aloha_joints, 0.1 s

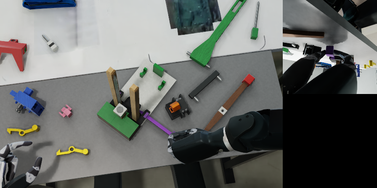R joints -73 -50 107 -18 -95 -4 -19, 336 -83 23, 59 38 -71, -64 76 -13, 18, tips 19 95 172, 21 133 189, 2 93 123, -16 98 125, -34 101 121. L joints 15 32 7 -23 -2 -13 -3, 319 250 155, 46 -88 -9, 77 35 53, 34, tips 12 89 170, 14 143 182, 20 94 118, 37 92 111, 53 94 119. Camera 182 26 1018, 27 -3 -96, -11 -99 0
[0.270, 0.556, 0.130, -0.400, -0.042, -0.233, -0.051, 0.38, 0.012, 0.089, 0.170, 0.014, 0.143, 0.182, 0.020, 0.094, 0.118, 0.037, 0.092, 0.111, 0.053, 0.094, 0.119, -1.278, -0.872, 1.875, -0.311, -1.653, -0.074, -0.331, 0.20, 0.019, 0.095, 0.172, 0.021, 0.133, 0.189, 0.002, 0.093, 0.123, -0.016, 0.098, 0.125, -0.034, 0.101, 0.121]

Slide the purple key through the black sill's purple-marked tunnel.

[0.270, 0.556, 0.130, -0.400, -0.042, -0.233, -0.051, 0.42, 0.012, 0.090, 0.170, 0.014, 0.143, 0.182, 0.020, 0.094, 0.118, 0.037, 0.092, 0.111, 0.053, 0.094, 0.119, -1.283, -0.855, 1.869, -0.292, -1.643, -0.073, -0.334, 0.00, 0.019, 0.095, 0.172, 0.021, 0.133, 0.189, 0.002, 0.093, 0.123, -0.016, 0.098, 0.125, -0.034, 0.101, 0.121]
